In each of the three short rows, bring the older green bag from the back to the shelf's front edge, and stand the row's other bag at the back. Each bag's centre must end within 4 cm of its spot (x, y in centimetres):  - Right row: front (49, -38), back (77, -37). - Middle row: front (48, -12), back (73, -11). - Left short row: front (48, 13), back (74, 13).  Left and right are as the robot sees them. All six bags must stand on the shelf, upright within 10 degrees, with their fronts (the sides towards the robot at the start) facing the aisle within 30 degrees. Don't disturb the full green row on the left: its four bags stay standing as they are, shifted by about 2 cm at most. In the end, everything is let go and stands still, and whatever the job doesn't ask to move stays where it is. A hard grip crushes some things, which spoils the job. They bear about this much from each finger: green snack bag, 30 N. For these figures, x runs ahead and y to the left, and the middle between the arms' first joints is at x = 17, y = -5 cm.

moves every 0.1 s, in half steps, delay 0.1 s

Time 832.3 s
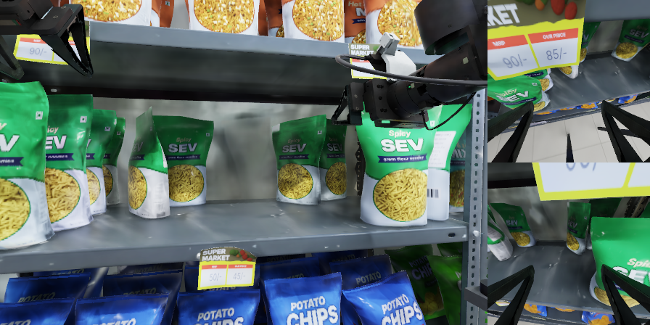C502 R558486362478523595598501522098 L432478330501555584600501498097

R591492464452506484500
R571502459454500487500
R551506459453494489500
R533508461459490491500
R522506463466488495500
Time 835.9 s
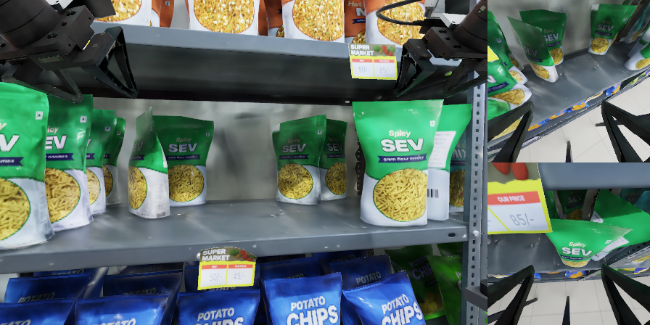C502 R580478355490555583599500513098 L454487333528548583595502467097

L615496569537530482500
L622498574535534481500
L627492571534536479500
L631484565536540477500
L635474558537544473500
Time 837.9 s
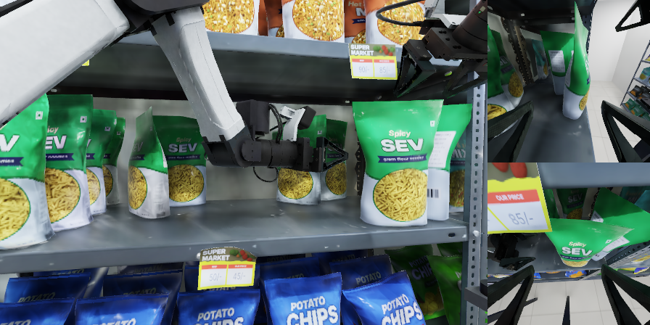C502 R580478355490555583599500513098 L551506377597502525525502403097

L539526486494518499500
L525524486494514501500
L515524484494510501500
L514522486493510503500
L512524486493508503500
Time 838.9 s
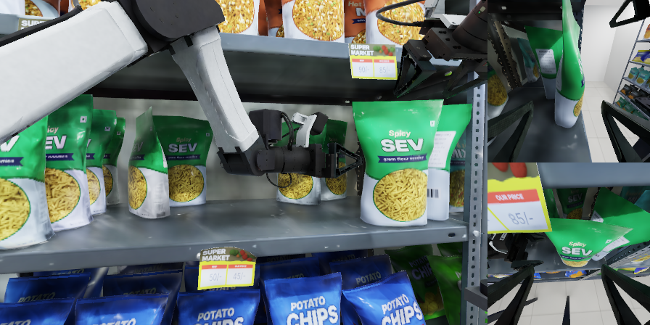C502 R580478355490555583599500513098 L556510375599502517517500401097

L500496502
L497496504
L497498504
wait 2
L514510504500504500500
L527520506500508500500
L547536509500512502500
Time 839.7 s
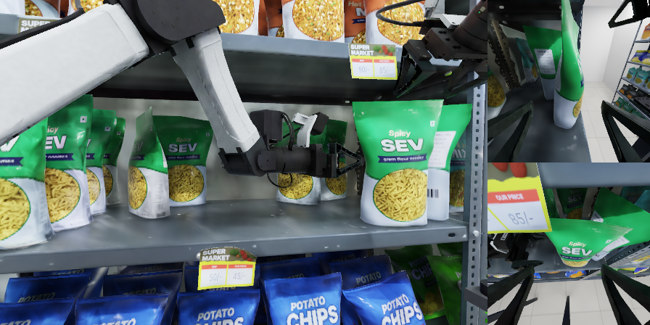C502 R580478355490555583599500513098 L557509376599501516516501401097

L558554507495514503500
L563556500495512503500
L564552494495510505500
L558544493495506503500
L553534498
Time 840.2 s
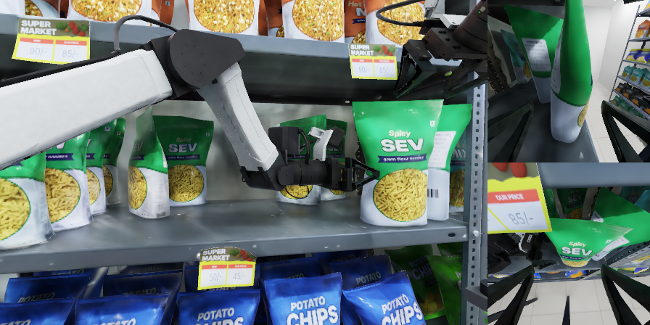C502 R580478355490555583599500513098 L569517378600501509509501400097

L546534501
L544538505
L538538506497496506500
L536536506497496506500
L521528505497494506500
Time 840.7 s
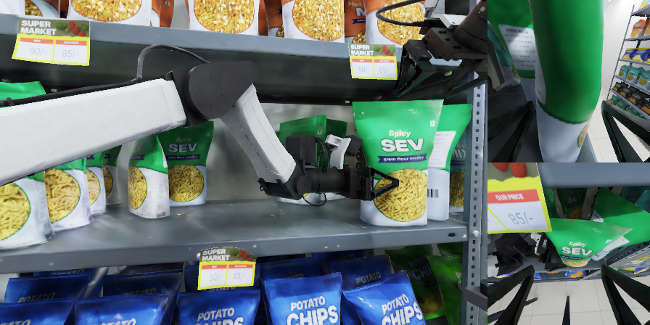C502 R580478355490555583599500513098 L578521377600500505505501400097

L511522508497492504500
L505520507497492504500
L505518507497492504500
L505518505497492504500
L505518505500492502500
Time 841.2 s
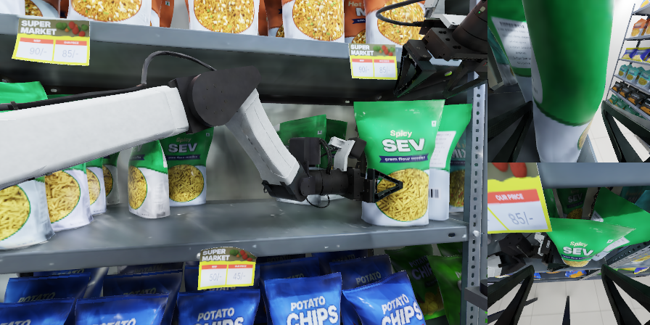C502 R580478355490555583599500513098 L579522378600501505505500400097

L504516503500494502500
L504514501
L502506500
hold
hold
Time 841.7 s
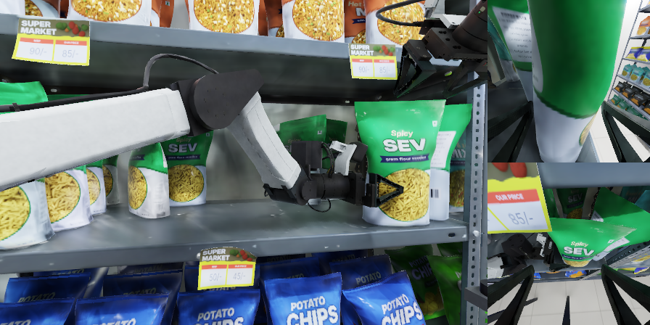C502 R580478355490555583599500513098 L580524378600502508508499400097

L500496500
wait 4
L500496500
hold
hold
L500498498500500500495
L498498498500500500495
L498500498500500500490
L498500498500500500490
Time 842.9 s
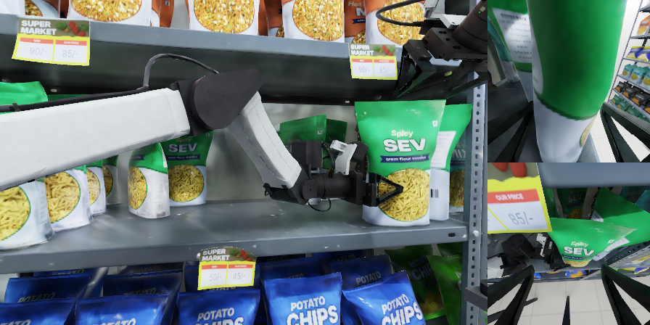C502 R580478355490555583599500513098 L580524378600502508508500400091

L498500498500500500490
L498500498500500500490
L498500500500500500490
L498500498500500500490
L498500500500500500490
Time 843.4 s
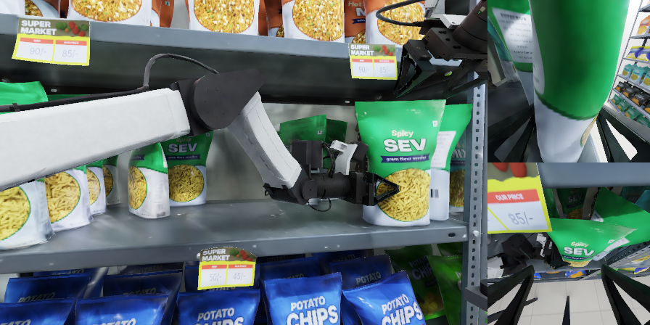C502 R580478355490555583599500513098 L580524378600502508508500400076

L498500500500500500490
L498500500500500500490
L498500500500500500495
L498500500500500500495
L500500500500500500495
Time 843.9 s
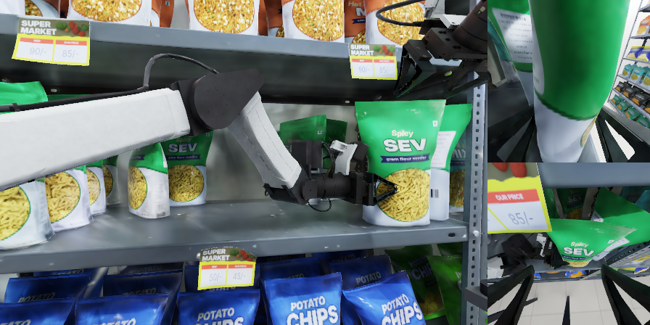C502 R580478355490555583599500513098 L580524378600502508508500400074

L500500500500500500505
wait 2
L494498501
L490496500498496500500
L482496499498494502500
L478494501498492502500
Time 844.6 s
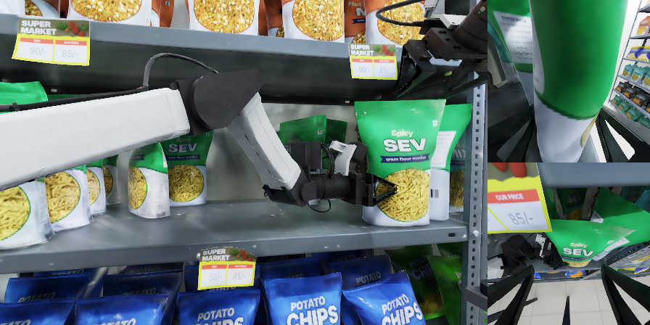C502 R580478355490555583599500513098 L579524378600501510509501400074

L471492504497490504500
L467490507498488502500
L459488506498484502500
L452486507498482502500
L442486511498478502500
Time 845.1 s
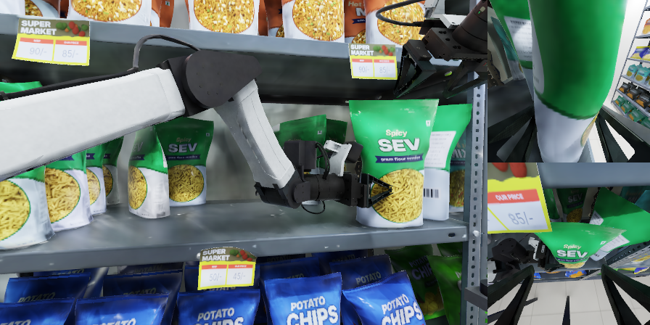C502 R580478355490555583599500513098 L574524375599502514514500401074

L436486518498472502500
L427486525498468500500
L422486532498462500500
L413486537498456500500
L409486540498450500500
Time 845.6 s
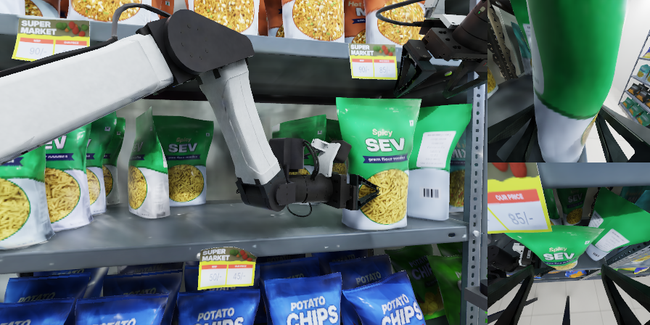C502 R580478355490555583599500513098 L562524372596503528528501404074

L404486546498446498500
L401486549498442498500
L403486552498438498500
L402486553498436498500
L407486552498436498500
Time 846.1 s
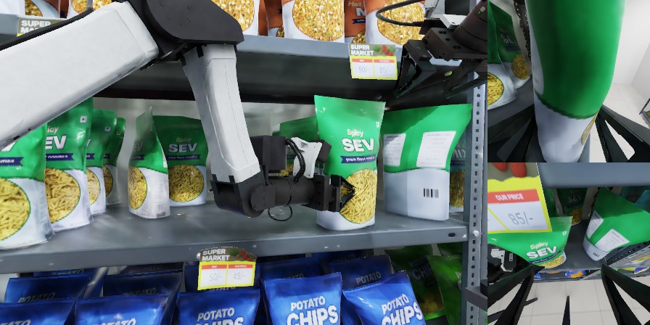C502 R580478355490555583599500513098 L549524372587503549549502413074

L409486548499436496500
L412486545499436496500
L413486541499436496500
L411484541498436498500
L409484540498436498500
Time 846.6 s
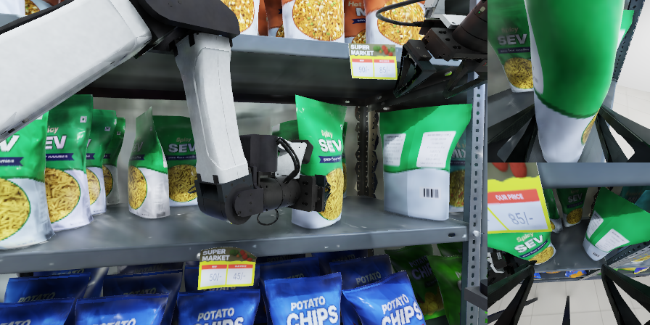C502 R580478355490555583599500513098 L535524376566503575575502433074

L407486540498436498500
L403484539501436496500
L397484536501436496500
L391484534501434496500
L382482530498434498500
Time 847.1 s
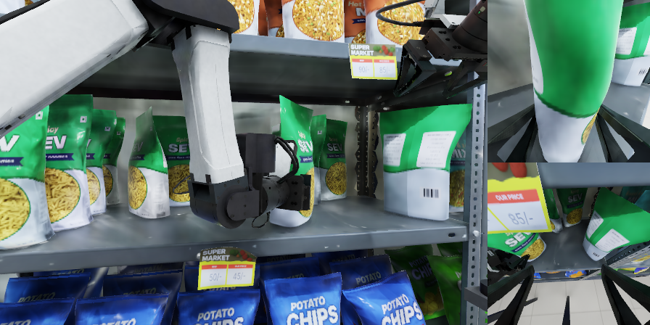C502 R580478355490555583599500513098 L522524380542503591591503458074

L372482528498436498500
L357480524498438498500
L344480526499440496500
L332478526499444496500
L328476524499448496500
